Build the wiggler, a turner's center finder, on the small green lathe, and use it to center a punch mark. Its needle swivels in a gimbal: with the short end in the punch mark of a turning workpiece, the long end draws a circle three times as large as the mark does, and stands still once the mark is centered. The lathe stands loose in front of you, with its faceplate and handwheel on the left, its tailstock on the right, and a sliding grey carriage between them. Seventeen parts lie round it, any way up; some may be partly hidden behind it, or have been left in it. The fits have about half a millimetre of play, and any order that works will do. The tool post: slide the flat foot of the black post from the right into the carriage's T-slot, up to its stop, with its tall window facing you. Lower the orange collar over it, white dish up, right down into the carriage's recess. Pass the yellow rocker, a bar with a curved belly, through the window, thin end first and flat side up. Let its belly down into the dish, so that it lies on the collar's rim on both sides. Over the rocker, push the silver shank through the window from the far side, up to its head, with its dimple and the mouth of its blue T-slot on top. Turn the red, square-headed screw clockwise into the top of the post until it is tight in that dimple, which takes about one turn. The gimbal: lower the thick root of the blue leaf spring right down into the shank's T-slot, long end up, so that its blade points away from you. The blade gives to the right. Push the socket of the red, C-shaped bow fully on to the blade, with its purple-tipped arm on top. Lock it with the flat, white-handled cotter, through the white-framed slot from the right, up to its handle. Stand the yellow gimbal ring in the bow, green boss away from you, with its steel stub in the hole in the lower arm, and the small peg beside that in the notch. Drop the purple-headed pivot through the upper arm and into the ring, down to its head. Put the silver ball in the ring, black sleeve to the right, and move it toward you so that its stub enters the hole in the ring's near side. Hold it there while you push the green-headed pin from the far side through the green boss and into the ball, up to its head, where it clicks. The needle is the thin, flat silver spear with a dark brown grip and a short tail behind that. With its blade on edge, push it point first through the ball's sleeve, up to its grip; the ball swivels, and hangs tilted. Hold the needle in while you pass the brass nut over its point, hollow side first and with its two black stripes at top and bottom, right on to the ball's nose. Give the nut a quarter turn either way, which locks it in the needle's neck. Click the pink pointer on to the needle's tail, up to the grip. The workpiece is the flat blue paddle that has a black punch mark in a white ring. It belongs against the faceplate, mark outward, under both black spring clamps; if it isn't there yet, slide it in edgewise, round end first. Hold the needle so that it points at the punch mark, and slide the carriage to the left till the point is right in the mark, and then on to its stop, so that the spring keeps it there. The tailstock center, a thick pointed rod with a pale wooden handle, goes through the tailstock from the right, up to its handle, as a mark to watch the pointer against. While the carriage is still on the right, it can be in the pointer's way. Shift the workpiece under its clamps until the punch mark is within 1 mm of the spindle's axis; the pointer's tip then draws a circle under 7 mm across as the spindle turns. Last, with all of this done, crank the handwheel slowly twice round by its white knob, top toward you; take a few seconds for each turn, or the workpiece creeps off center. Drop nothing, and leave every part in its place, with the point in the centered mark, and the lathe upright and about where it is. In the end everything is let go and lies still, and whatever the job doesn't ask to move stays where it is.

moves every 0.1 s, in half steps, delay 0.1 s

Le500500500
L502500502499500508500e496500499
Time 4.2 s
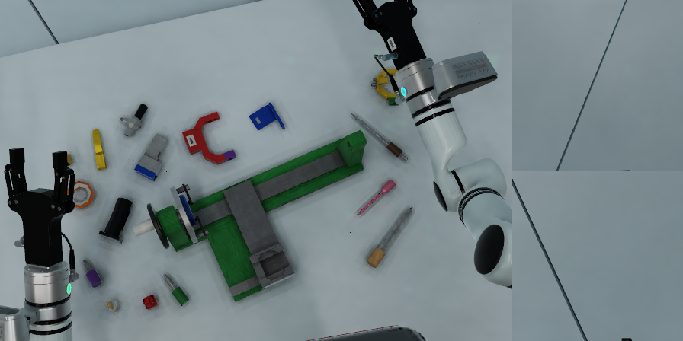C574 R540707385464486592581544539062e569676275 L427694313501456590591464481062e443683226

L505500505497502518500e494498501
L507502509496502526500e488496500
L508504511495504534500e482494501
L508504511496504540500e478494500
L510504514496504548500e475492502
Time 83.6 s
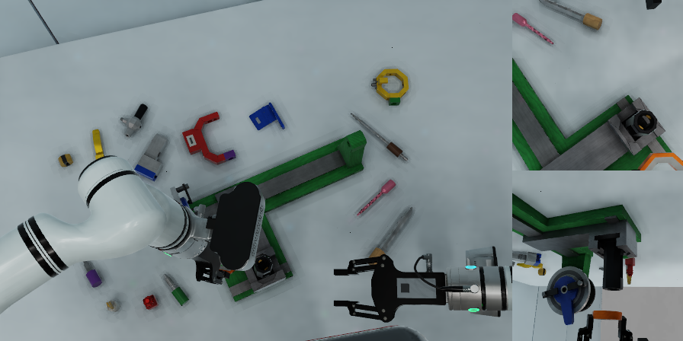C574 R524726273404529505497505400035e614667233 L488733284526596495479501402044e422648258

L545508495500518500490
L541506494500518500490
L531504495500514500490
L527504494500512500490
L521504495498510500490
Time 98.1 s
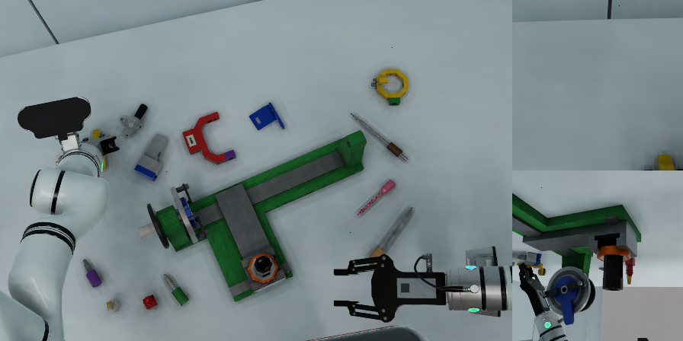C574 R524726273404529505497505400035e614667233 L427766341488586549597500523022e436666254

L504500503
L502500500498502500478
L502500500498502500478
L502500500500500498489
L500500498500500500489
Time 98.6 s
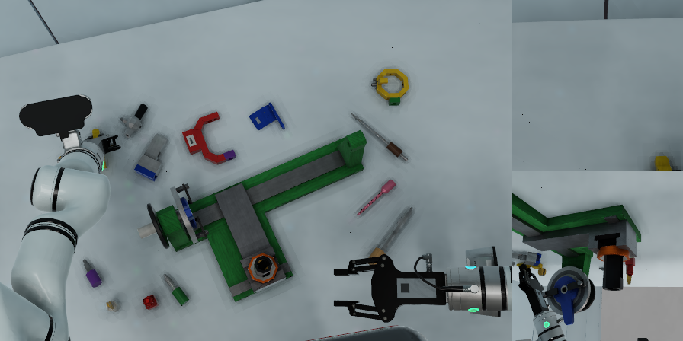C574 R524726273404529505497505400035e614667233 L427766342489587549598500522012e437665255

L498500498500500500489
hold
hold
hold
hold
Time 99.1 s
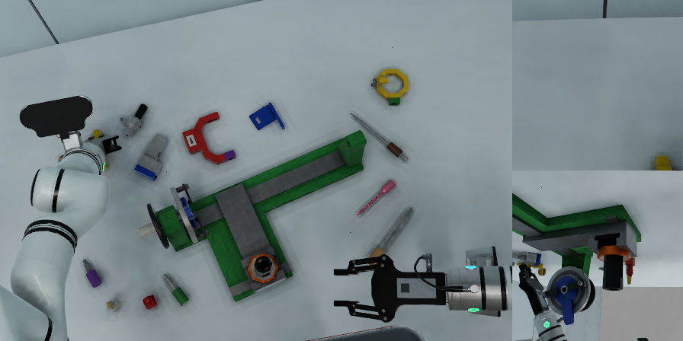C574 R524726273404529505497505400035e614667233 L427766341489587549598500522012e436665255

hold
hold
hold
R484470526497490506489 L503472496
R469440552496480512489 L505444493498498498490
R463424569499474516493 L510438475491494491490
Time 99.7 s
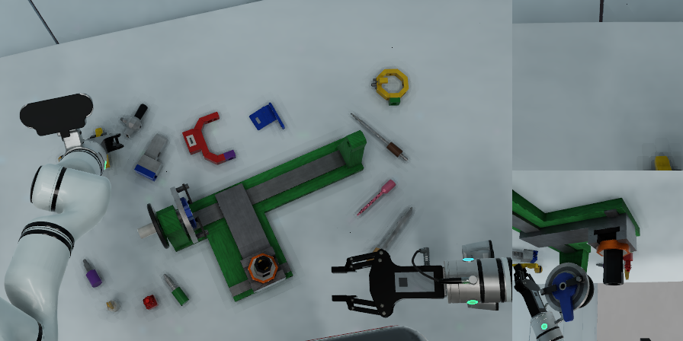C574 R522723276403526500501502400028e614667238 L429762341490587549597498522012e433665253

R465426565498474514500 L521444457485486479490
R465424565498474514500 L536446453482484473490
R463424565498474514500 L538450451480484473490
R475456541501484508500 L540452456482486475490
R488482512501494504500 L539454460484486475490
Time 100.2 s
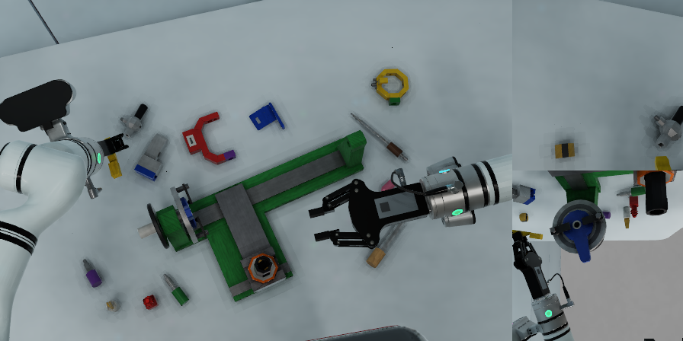C574 R514705292403514479521500402025e609667266 L438748331504593536592483535012e423660250

R499500496 L525468472490490484490
L525470472488492484490
L535464461485488477490
L526468474491490482490
L527470470488492484490
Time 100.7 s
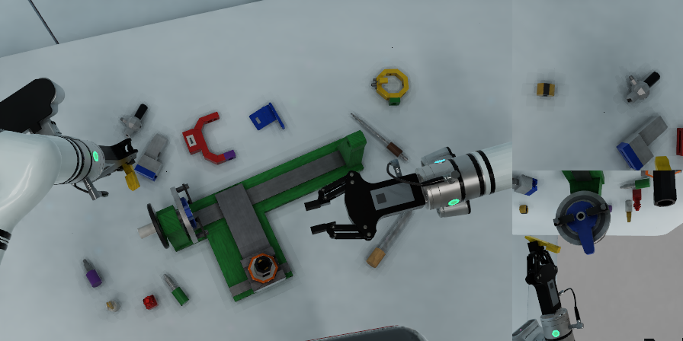C574 R513704293403513478522500402025e607667269 L447737322519595526583470547012e419657249

L537462461483488477490
L528468474489492482490
L528470474489490482490
L540462464486486475490
L526476476490492484490
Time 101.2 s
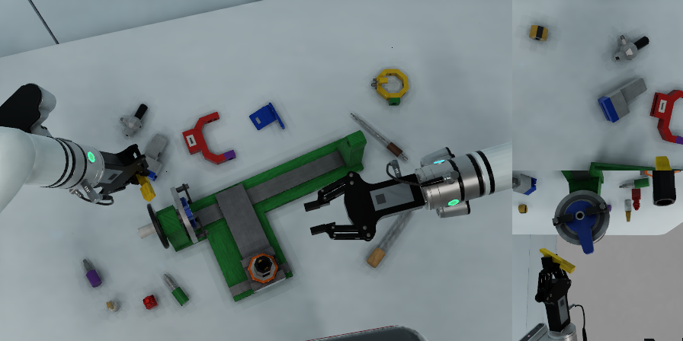C574 R513704293403513478522500403025e607667269 L456728314535592517570462560012e417656248

L524482476488492484490
L537474470484486475490
L544472467482484471490
L542478466482484473490
L544484468480486471490
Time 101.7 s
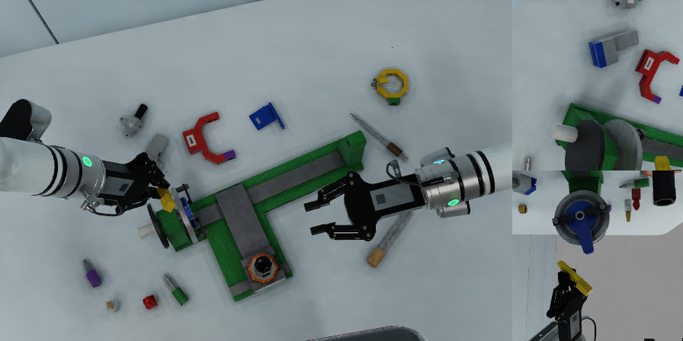C574 R513704293403513478522500403025e607667269 L465722307552585511554458573012e416657246

L547488471480486471490
L547490473482484471490
L547490475483484469490
L545494475480486471490
L546496477480486471490
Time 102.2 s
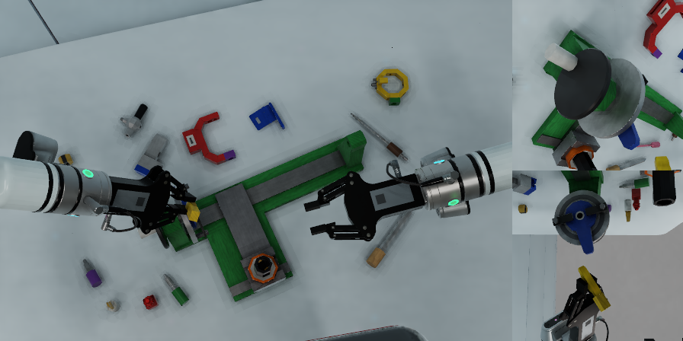C574 R513704293403513478522500403025e607667269 L474719301569572507534459585012e418661243

L548496479483484469490
L546500477481484469490
L546502481480484471490
L545502483482484471490
L545502483483484469490
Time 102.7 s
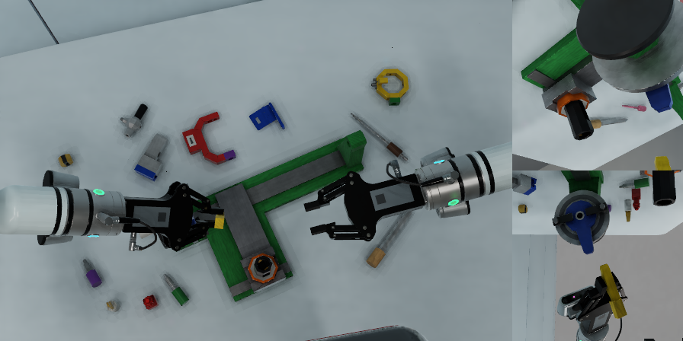C574 R513704293403513478522500403025e607667269 L485719296584553508511468594012e422668238

L543504483481484469490
L545506485481486469490
L545506485483486469490
L543506487484486473490
L536506490485488477490
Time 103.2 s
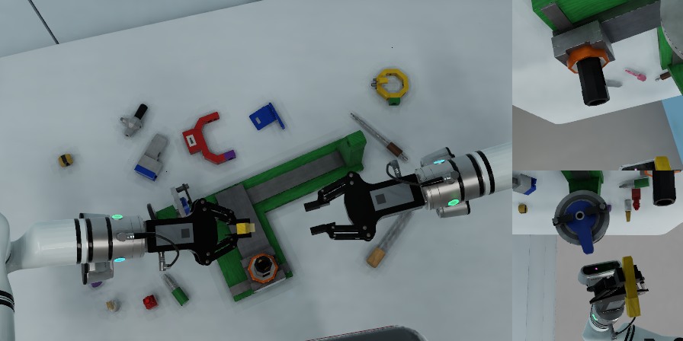C574 R513704293403513478522500403025e607667269 L496721293594529515489485598012e429674235

L530504493489490480490
L519500495494494487490
L515500496495496491490
L515500496496496489490
L517500495494496489490
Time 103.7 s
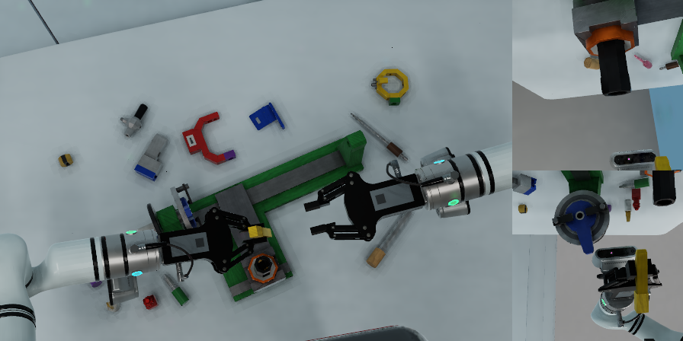C574 R513704293403513478522500403025e607667269 L500723291596520520481493598012e433677233

L519498497493496491490
L517498497495496491490
L515502496496494489490
L512500498495496491490
L511498498
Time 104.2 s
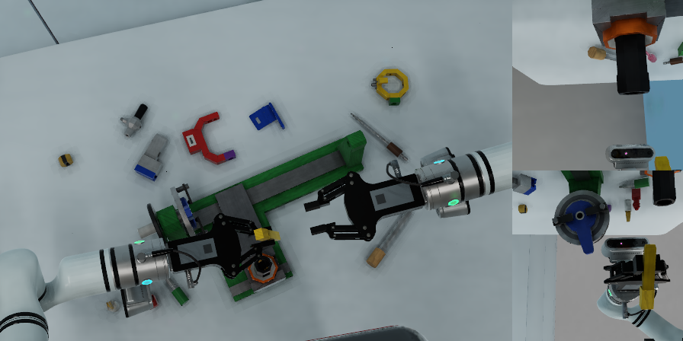C574 R513704293403513478522500403025e607667269 L503723291596514523477499597012e436678234

L506496501
L504496499
L504496499
L504498499
hold
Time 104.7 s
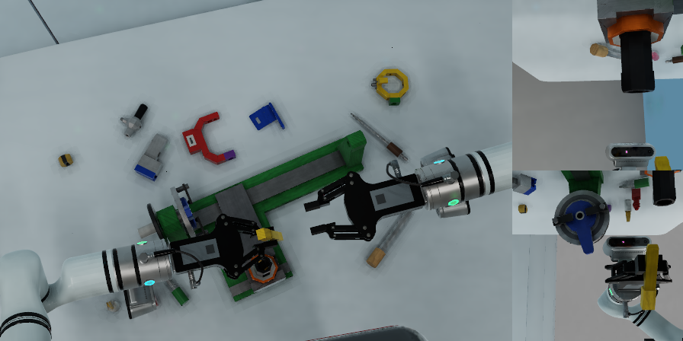C574 R513704293403513478522500403025e607667269 L503723291596514523477500597012e436678234

hold
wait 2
R479514495
R457530491500498498500
R465522492
R468514497
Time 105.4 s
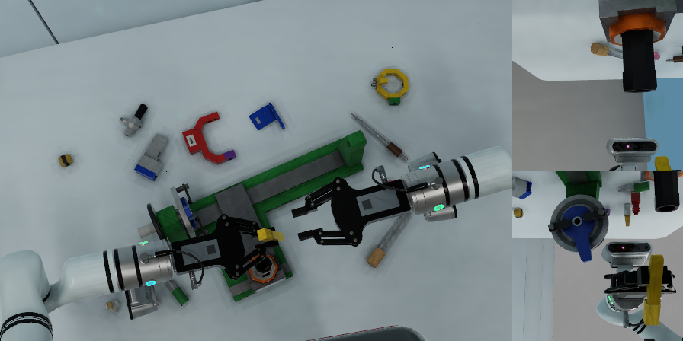C574 R507708291404514477524500403025e604669269 L504723290596513523477500597012e436678234

R468520495
R467522493
R480512497
R482506499
R482506499
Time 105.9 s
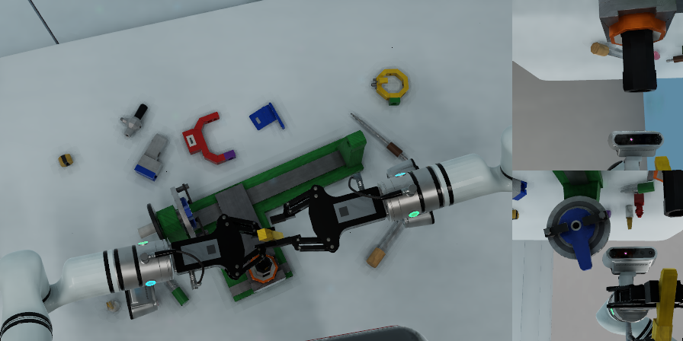C574 R502711290404514477523500403025e600672270 L504723290597513523477500597012e436678234

R482506497
R486506498
R486504498
R486504498
R484502497
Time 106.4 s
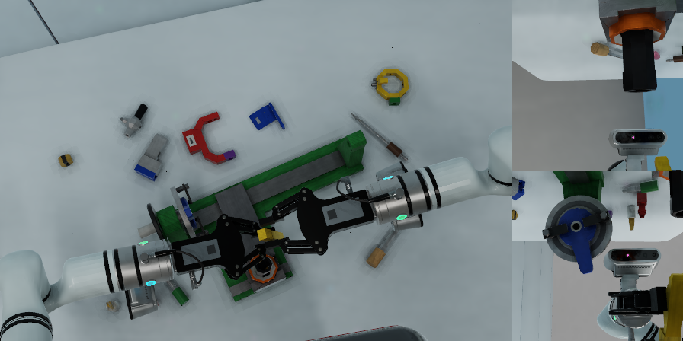C574 R498712289404514477523500403025e598673270 L504723290597513523477500597012e436678234

R486502498
R492500499
hold
R500500500500500498476
R500502502500500498476
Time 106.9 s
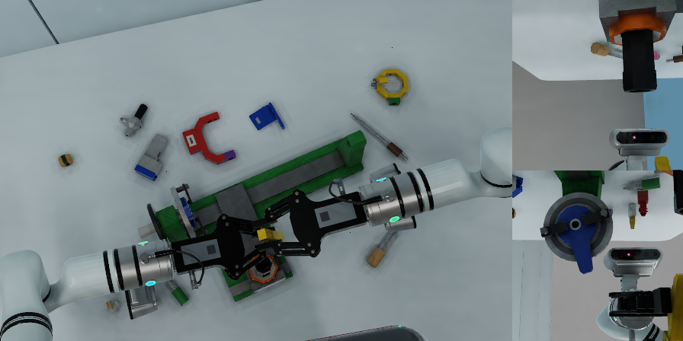C574 R496712289404514477524500403019e597673269 L504723290597513523477500597012e436678234

R502502502500500500488
R502502500500500500488
R502502500500500500488
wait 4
L498500500500500500514
L498500500500500500511
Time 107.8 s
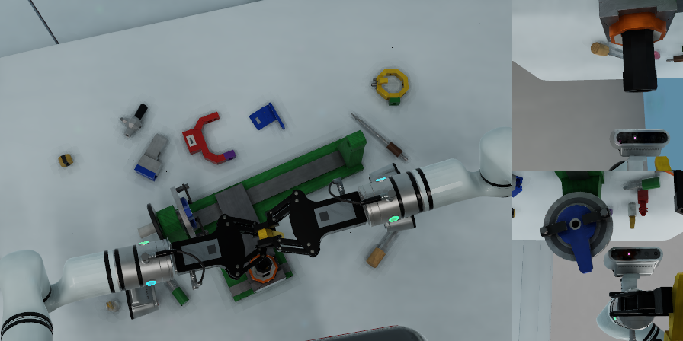C574 R496712289404514477524500403013e597673270 L504723290597513523477500597012e436678234

L498500502500500500508
R498496502
R498496502
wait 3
L477496494
L451492488
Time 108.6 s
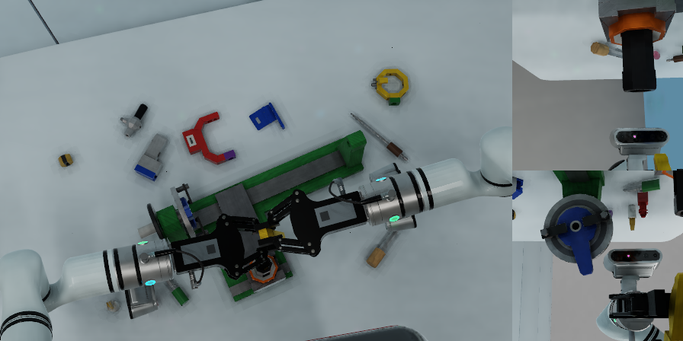C574 R496713289404514477524500403013e597673270 L503723290597513522477500597021e436678234

L441496487498492498500
L444498485497486495500
R505512483509488495490 L461504480493476491500
R510524465518476489490 L474508484494468489500
R515530458522470487490 L483512481490466486500
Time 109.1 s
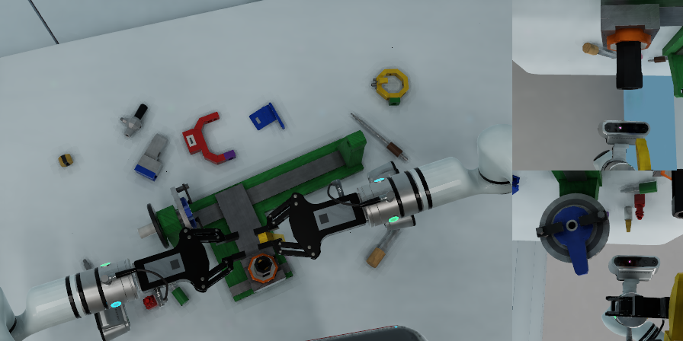C574 R496715285407518470532505405013e596672272 L490722287592509537463504593021e433679223

R516528462524470488490 L484510483490466486500
R517530460522470487490 L484508483492466487500
R516530462524470488490 L486508484490466486500
R516530462524472488490 L486508484490466486500
R516530464524472488490 L484508483492466487500e539498435
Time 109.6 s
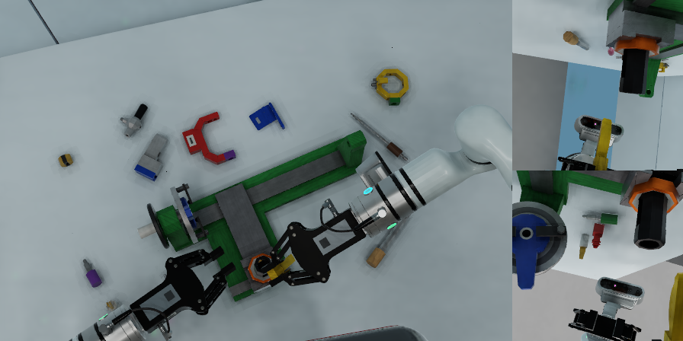C574 R500722274420535452557519420013e595668279 L486724283578503562438516577021e442683204

R516530464524470488490 L484508485492464487500e538496439
R513530468524470488490 L482510485490464486500
R513530472524472488490 L484510485492466487500
R512530474524472490490 L484508485492466487500
R512528478524470490490 L491504492495480491500
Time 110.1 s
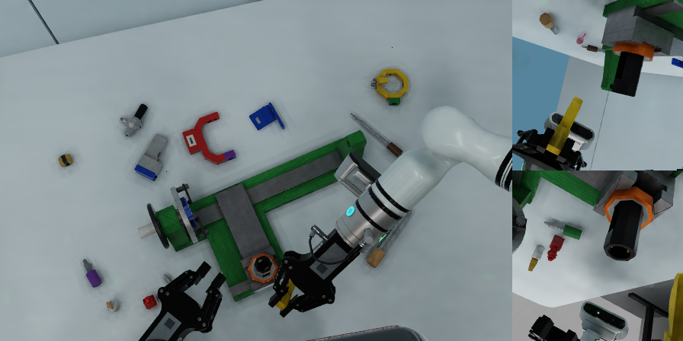C574 R503729265439554442578526443013e592665284 L481726279556500583420528554021e452682192

R511528482524470488490 L498500498499494496500e496494487
R508528485524472490490 Le483496491
R506528485524470490490 L496502499
R504528488524470490490
R502524490524470490490
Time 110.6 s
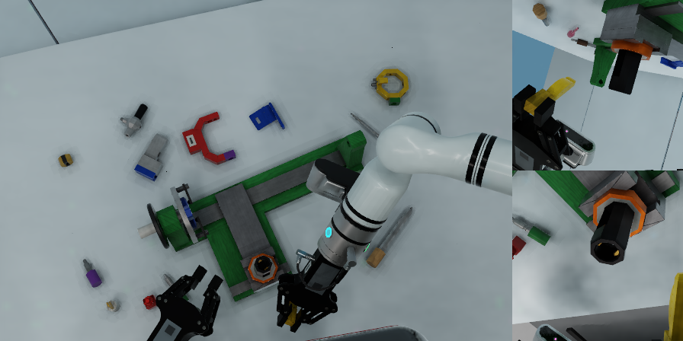C574 R506737260462572442592526471013e584661291 L480726278554500584419529551021e453681189

R503526494524470490490
R501526496524470492490 Le483494493
R500526498524470490490 Le481494493
R500526498524468490490 L494504499
R500526498522468489490
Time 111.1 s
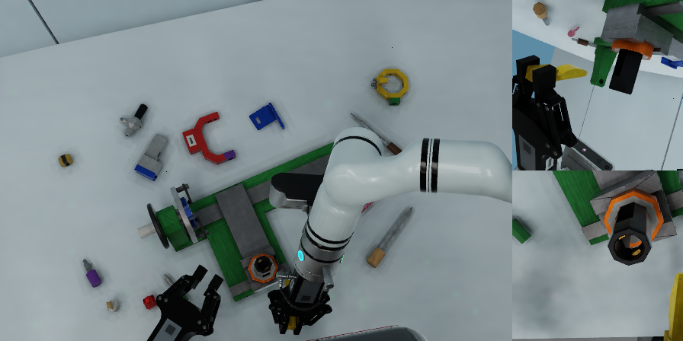C574 R508743259482585450598520498013e572657295 L480726279554500584420530551021e451680188

R502526500522470489490
R502526500524470490490
R502526500524470490490 Le481494493
R502526500522470489490 Le479494493
R502522500518474491490 L494502499
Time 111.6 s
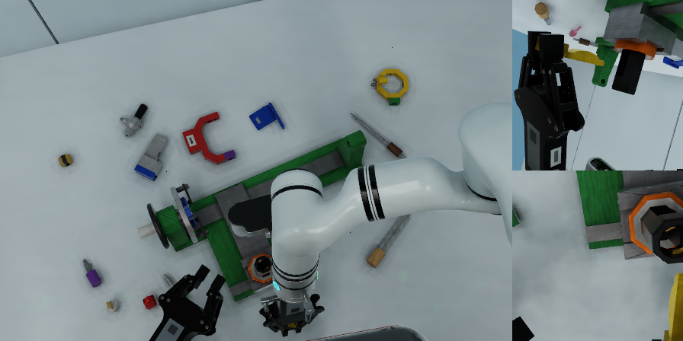C574 R509751260504595468595506530013e555655295 L481726279554500584420530551021e450680188

R500516500513480494490
R497510504509490497490
R496506510504496499490
R498504514
R498502514502498498490e486486502
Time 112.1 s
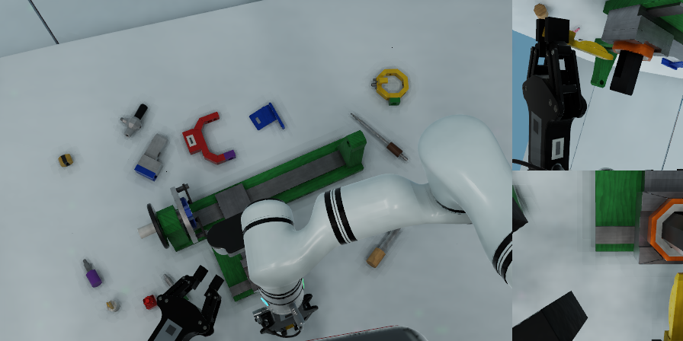C574 R508753261509596475592501539013e548654293 L481726279554500584420530551021e449680188

R496502512e486486502 Le482496497
R494500509 Le482496497
R499502506 L496502499
hold
hold
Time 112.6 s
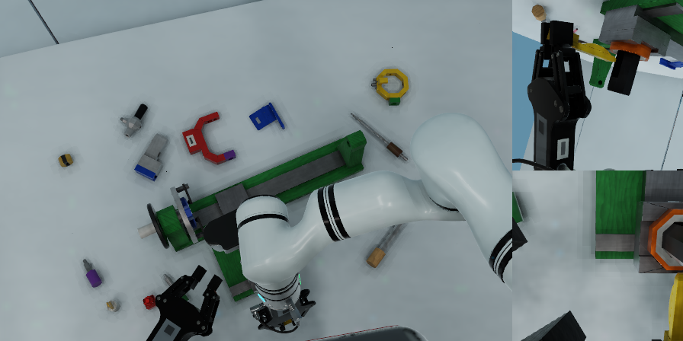C574 R508753262510596476592500540013e546653293 L480727279554500584419530551021e447679188

hold
hold
hold
hold
hold
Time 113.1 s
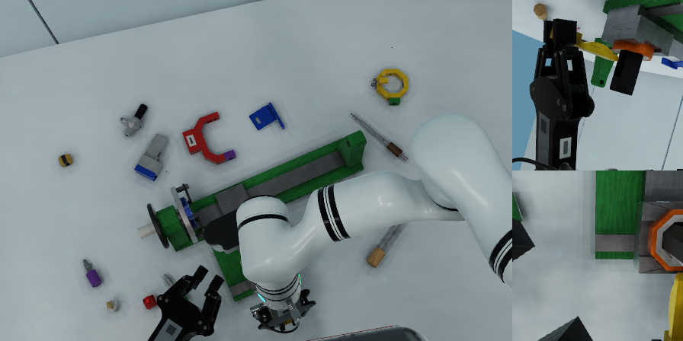C574 R508754262510597476592500540013e546653293 L481726279554500584420530551021e447679188

hold
R499500504504500499490
R497500508508498499490
R498500502506496501490
R498500498
hold
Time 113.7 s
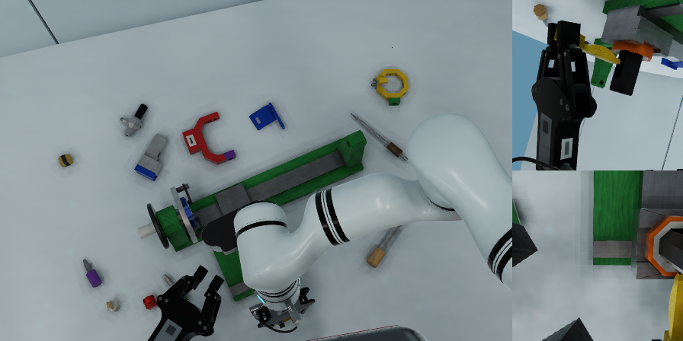C574 R508754263510597479592499540013e545652293 L481726279554500584420530551021e447679188

hold
R498500502
R497500504
R495498503
R495498503
R495500503
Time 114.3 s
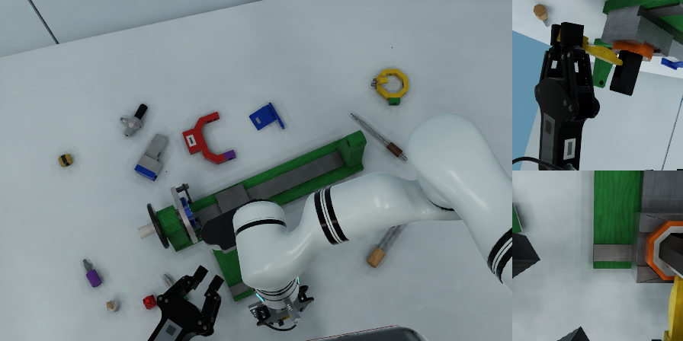C574 R507754265510597480592499540013e545652293 L481726279554500584420530551021e447679188

R497500504
R497498508
R494498511
R496500510
R497500508
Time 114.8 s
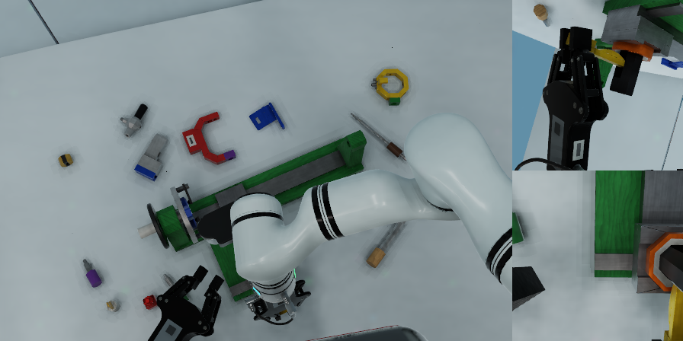C574 R506754267510597480592499540013e544652293 L481726279554500584420530551021e447679188

R495500507
R497498508
R497498508e492490501
R494498511e490488500
R494500513
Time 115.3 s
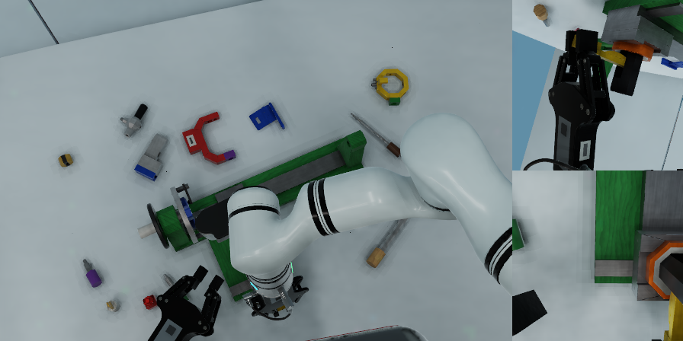C574 R505754268511597479591499541013e543651293 L481726279554500584420530551021e447679188

R494500511
R496500512
R496500510
R495498507
R494498509
